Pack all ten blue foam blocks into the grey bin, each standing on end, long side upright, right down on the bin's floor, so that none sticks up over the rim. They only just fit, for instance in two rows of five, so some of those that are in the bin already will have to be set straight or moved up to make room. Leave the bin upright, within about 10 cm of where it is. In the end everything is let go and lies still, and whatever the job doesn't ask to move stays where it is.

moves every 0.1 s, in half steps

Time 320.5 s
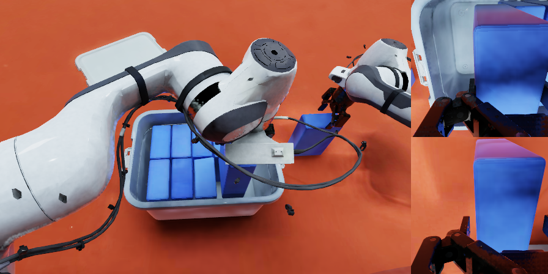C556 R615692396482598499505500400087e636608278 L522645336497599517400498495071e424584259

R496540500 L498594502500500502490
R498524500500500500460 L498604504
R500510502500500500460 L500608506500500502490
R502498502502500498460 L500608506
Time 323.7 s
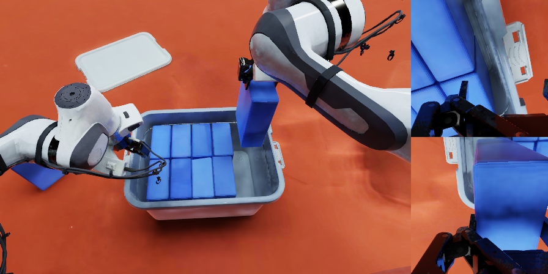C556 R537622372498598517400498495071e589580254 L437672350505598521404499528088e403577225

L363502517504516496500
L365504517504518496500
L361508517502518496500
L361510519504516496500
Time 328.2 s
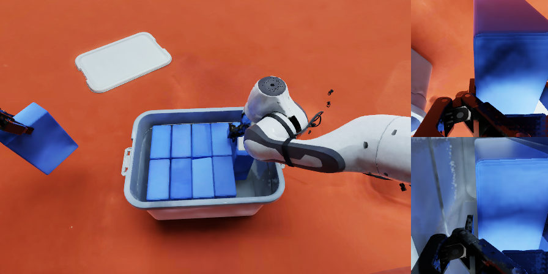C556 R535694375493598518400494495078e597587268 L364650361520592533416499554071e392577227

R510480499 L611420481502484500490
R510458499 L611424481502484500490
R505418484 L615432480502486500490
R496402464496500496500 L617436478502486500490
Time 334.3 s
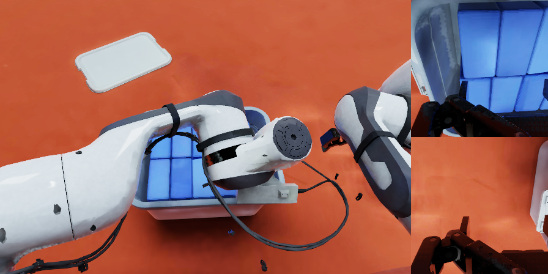C556 R597657341496599510400497496087e570581218 L528661333493593535400495495088e425584258

L485466487
L491486493
L496498496
L500506500
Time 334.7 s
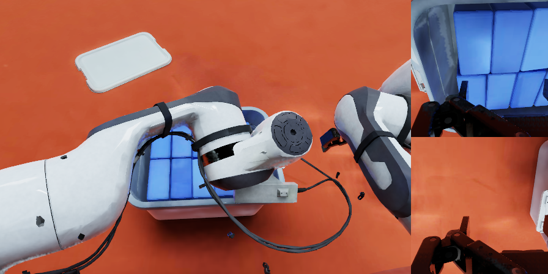C556 R597657341496599510400497496087e570581218 L526657331493593535400495495088e423583255

hold
hold
hold
hold
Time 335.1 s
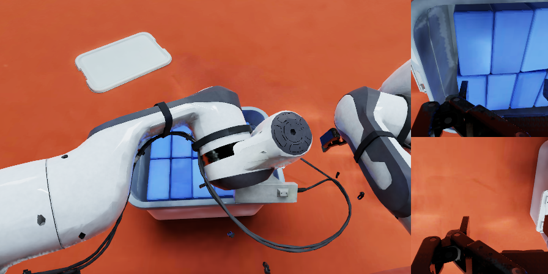C556 R597657341496599510400497496087e570581218 L526657331493594535400495495088e423583256

hold
hold
hold
hold
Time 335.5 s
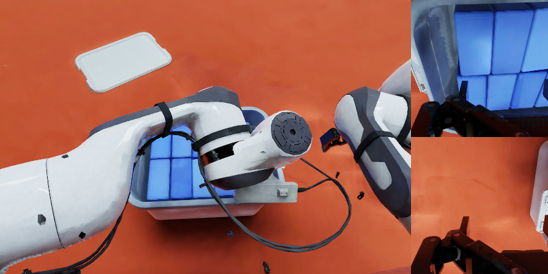C556 R597657341496599510400497496087e570581218 L526657331493594535400495495088e423583256

hold
hold
hold
hold
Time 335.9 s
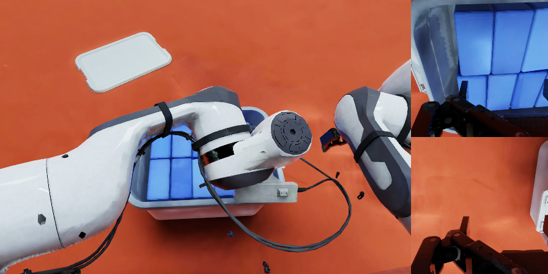C556 R597657341496599510400497496087e570581218 L526657331493594534400495495088e423583256

done
